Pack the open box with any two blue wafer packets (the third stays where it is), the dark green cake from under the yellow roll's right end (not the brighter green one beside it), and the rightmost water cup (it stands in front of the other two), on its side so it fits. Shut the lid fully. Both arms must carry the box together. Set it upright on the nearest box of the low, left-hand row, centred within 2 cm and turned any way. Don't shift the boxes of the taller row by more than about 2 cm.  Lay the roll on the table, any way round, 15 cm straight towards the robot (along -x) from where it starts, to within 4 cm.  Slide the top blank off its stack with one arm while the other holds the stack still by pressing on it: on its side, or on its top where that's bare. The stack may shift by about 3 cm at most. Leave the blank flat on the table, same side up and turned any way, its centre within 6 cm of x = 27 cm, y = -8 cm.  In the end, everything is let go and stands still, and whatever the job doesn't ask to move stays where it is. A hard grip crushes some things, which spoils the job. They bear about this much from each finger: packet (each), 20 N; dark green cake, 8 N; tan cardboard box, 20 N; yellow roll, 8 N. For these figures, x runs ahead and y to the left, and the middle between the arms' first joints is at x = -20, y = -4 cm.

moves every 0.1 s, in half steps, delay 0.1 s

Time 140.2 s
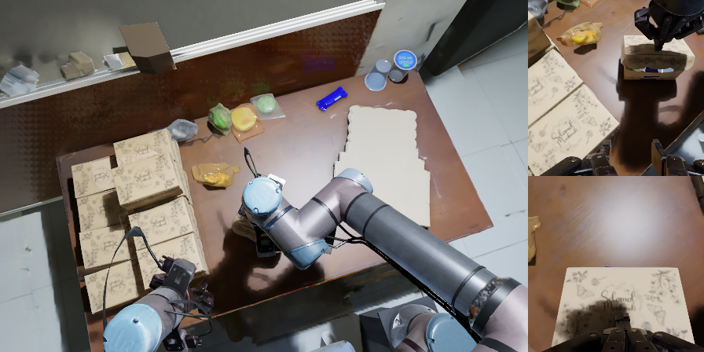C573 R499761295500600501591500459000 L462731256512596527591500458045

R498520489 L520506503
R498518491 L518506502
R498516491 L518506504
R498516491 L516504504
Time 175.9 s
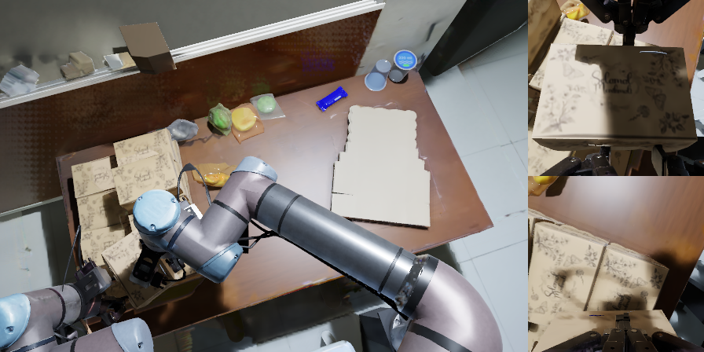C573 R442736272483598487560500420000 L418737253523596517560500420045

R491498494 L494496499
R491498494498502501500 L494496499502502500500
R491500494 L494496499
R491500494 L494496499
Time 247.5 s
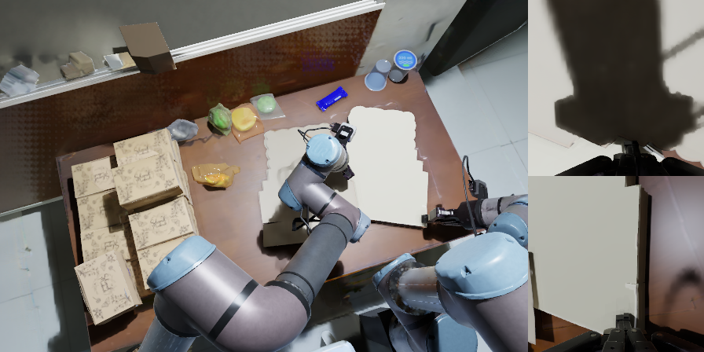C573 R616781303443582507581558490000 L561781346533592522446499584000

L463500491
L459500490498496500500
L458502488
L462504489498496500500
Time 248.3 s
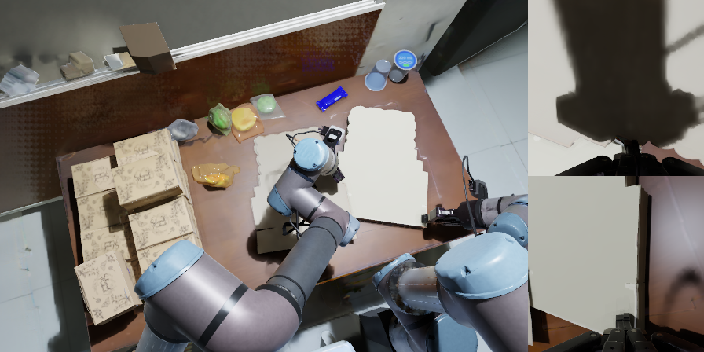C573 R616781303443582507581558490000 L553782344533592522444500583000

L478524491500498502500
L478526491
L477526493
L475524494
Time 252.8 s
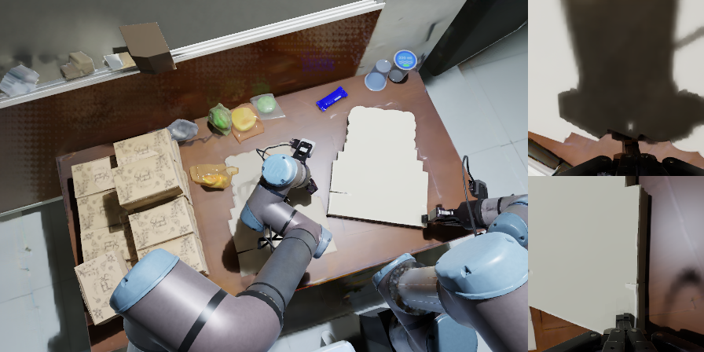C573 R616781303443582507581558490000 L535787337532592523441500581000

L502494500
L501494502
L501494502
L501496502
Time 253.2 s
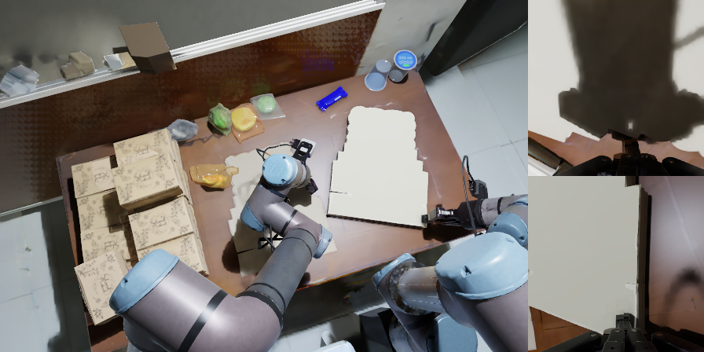C573 R616781303443582507581558490000 L535787337532592523441500581000

hold
hold
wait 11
L503514503
L503514503
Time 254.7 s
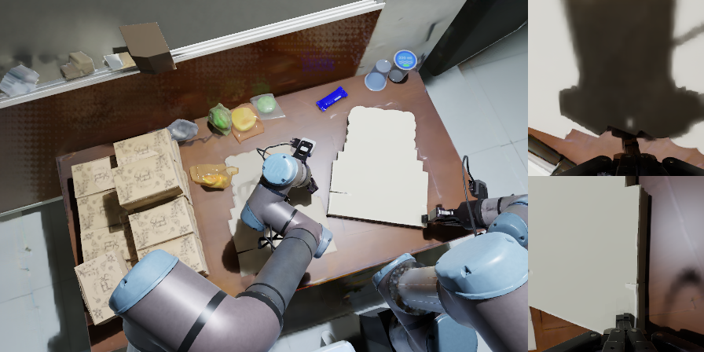C573 R616781303443582507581558490000 L535786337532592523441500581000

L502514500
L500508500
L497508495
L495508495
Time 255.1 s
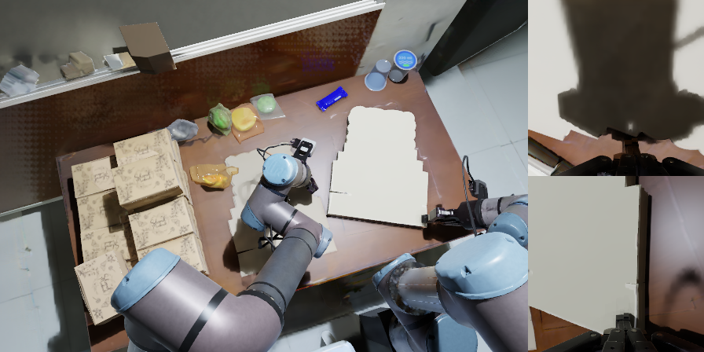C573 R616781303443582507581558490000 L535787337532592524441500581000

L493506494
L492506492
L490506491
L488506489
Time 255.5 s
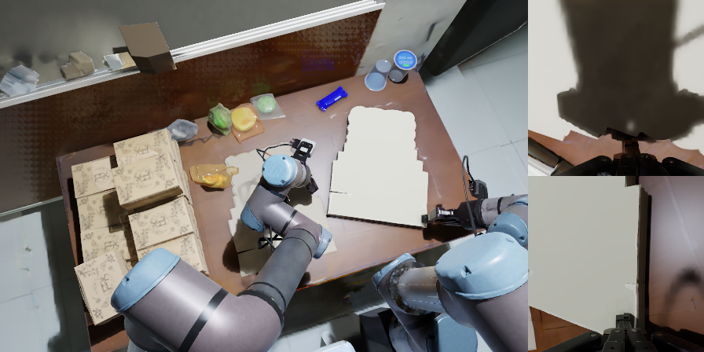C573 R616781303443582507581558490000 L535787337533591524441500581000

L490504491
L490504491
L488504491
L488502491
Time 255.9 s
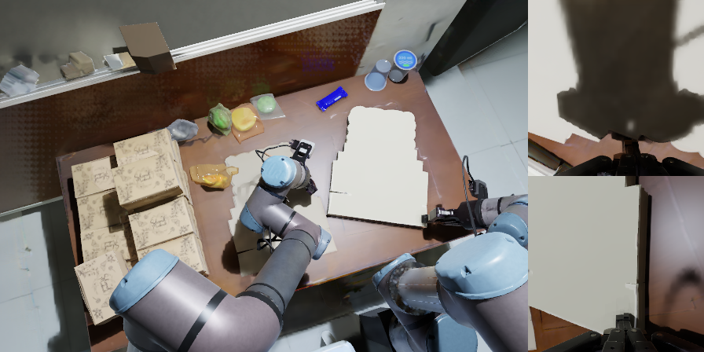C573 R616781303443582507581558490000 L535787336533591524441500581000

L488502491
L490502491
L491502494
L493502496
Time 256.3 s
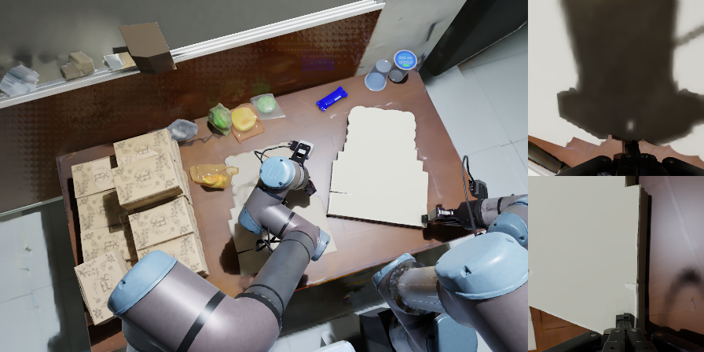C573 R616781303443582507581558490000 L534787336533591524441500581000

L495502497
L495502497
L500500500
hold
L500498500
L500496500
L500494500
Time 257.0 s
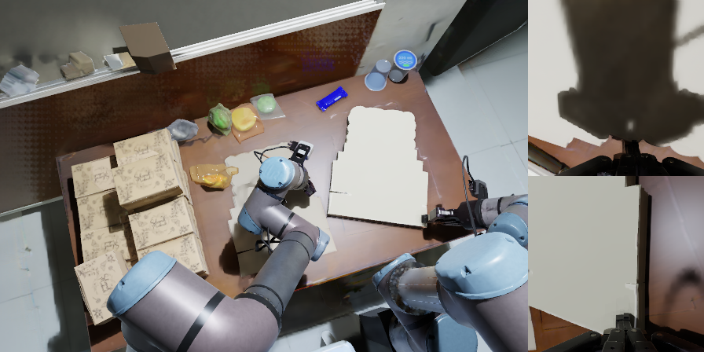C573 R616781303443582507581558490000 L534787335533592524441500581000

L500492500
L500492500
L500492500
L500492500
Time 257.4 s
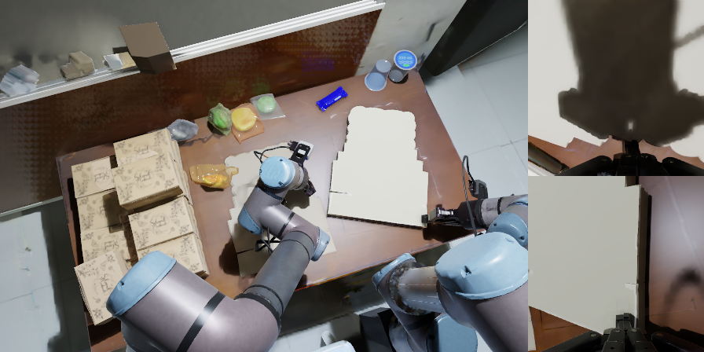C573 R616781303443582507581558490000 L533787335532592523441500581000

L501494502
L501494502
L502496500
L502498500
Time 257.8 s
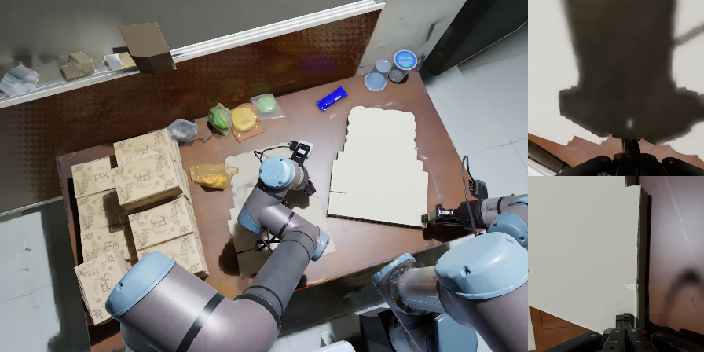C573 R616781303443582507581558490000 L533786335532592523441500581000

L500500500
hold
hold
R505454495500500500540 L496462499500500500540
R511410490500500500540 L491424496500500500540
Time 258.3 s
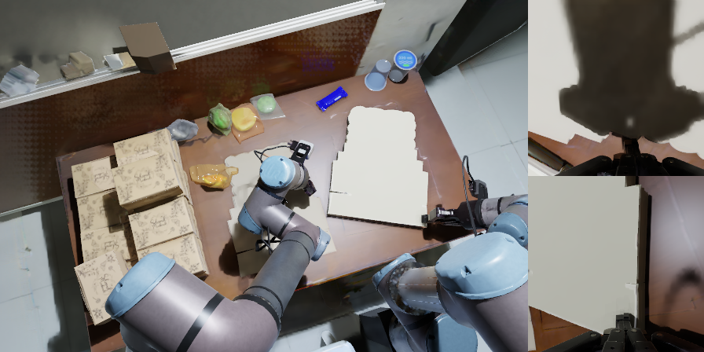C573 R616781303443582507581558490000 L534786335532592523441500581000

R519366482500500500540 L482388490500500500540
R528336478500500498540 L475364486500500500540
R532322470500500498540 L467352482500500500540
R524358475500500498540 L473384485500500500540
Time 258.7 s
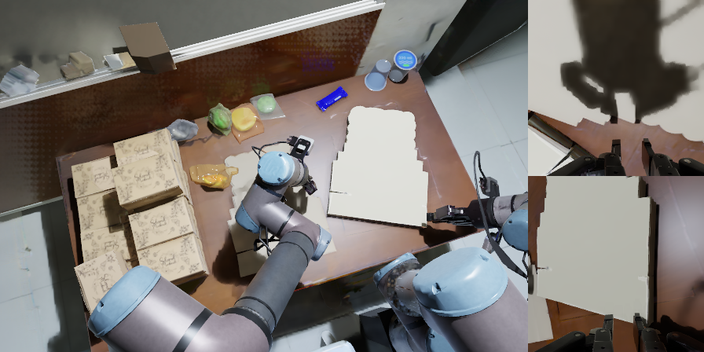C573 R618768301443582507581558490031 L532774334532592523441500581031

R525356471500500500540 L469382484500500500540
R528352470500500500539 L465378482500500500540
R531338466500500500536 L459366480500500500532
R525370473500500500524 L465386482500500500519
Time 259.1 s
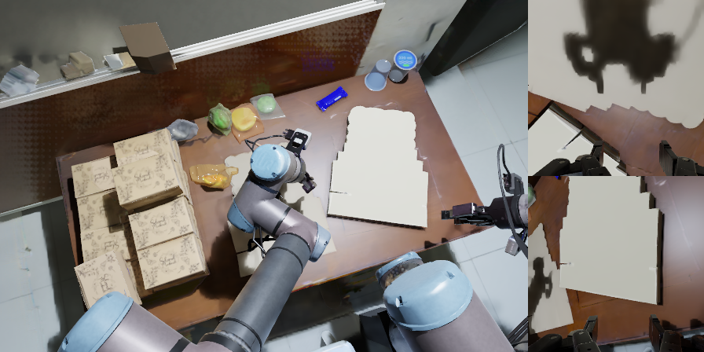C573 R621750298443582507581558490063 L529759332532592524441500581067

R517406479500500498509 L473410485500500500505
R509444488 L480436489
R506470493 L485456492
R503484497 L489468495
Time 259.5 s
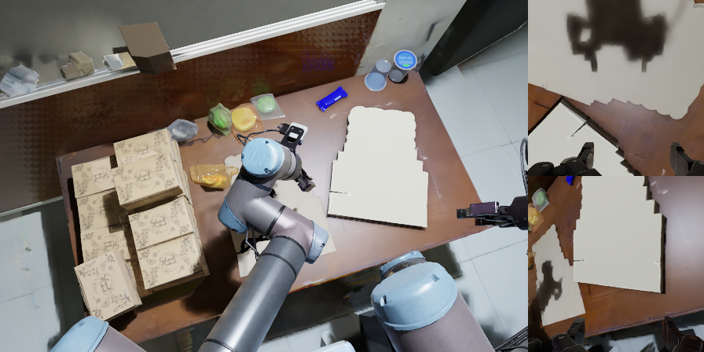C573 R624738295443582507581558489080 L525747331532592524441500581079

R502492499 L491474496
R502494499 L493478496
L493480496
L494484499
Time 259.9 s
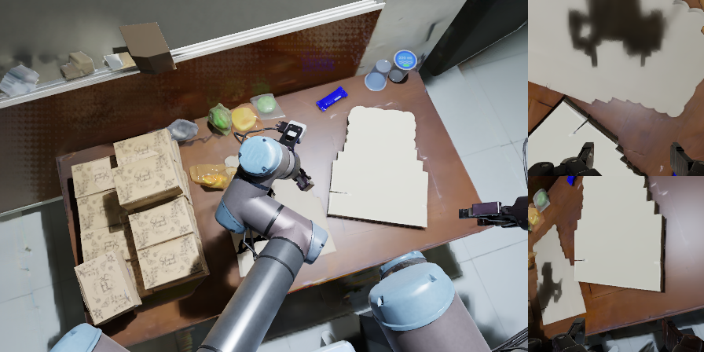C573 R624736295443582507581557490080 L524744330532592524441500581079

L494484499
L494486499
L494488499
L496490499
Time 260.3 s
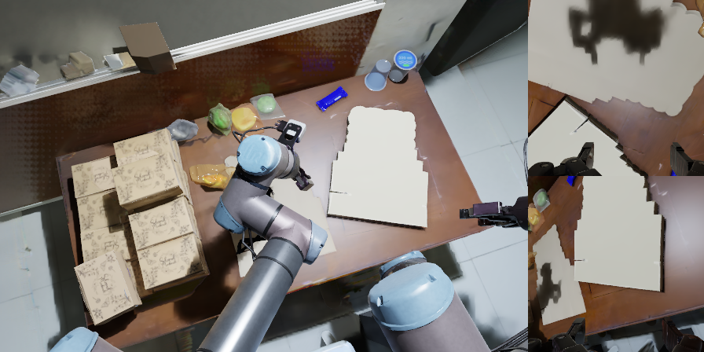C573 R624736295443582507581557490080 L524742330532592524441500581079

L496490499
L496492499
L496492499
L496492499
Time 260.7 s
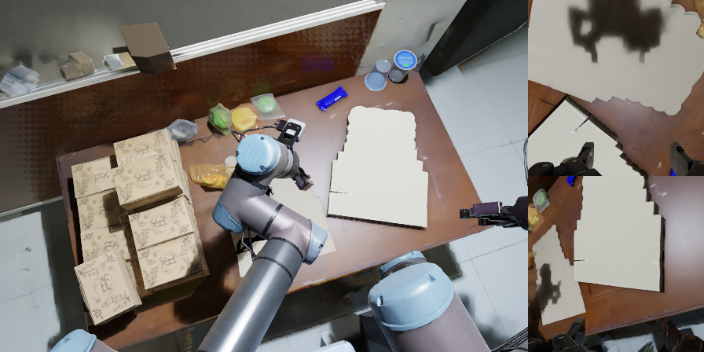C573 R624736295444582507582557490080 L523741330532592524441500581079

L496492499
L496492499
L496492499
L496492499
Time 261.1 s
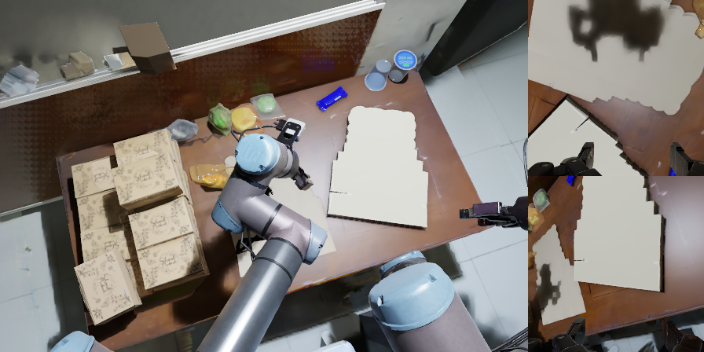C573 R624736295443582507581557490080 L523740329532592524441500581079

L496492499
L496492499
L496494499
L498496500
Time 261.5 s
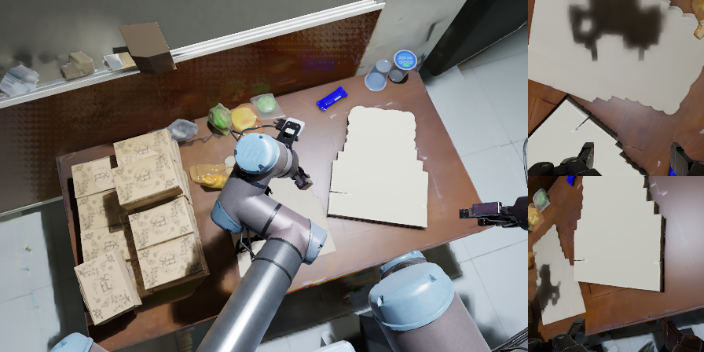C573 R624736295443582507581557490080 L523739329532592524441500581079

hold
hold
hold
hold
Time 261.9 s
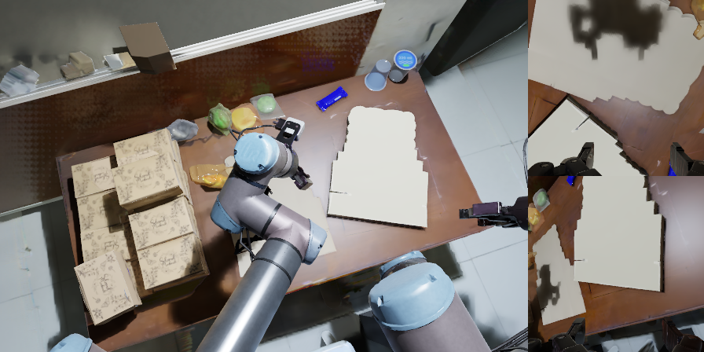C573 R624736295443582507581557490080 L523739329532592524441500581079

hold
hold
hold
hold
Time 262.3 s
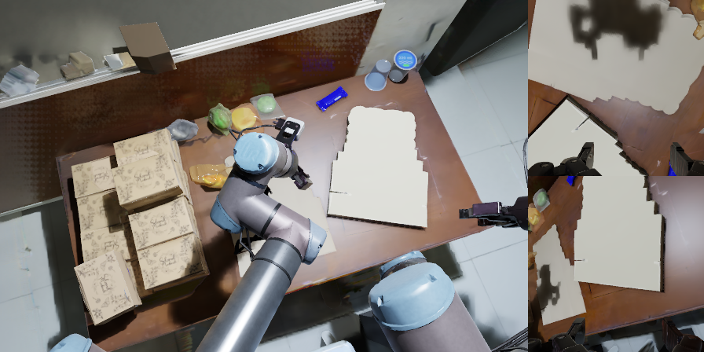C573 R624736295443582507581557490080 L522739329532592524441500581079

hold
hold
hold
hold
